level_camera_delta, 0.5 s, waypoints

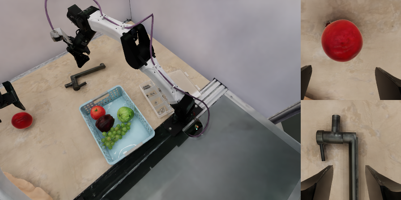R -356 574 531, -67 63 -40, -49 3 87, 45. L -567 572 257, -14 98 17, 82 2 57, 88. Camera 689, 0 88 48, 100 0 0

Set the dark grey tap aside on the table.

R513524515501498499499 L500500500500500500501
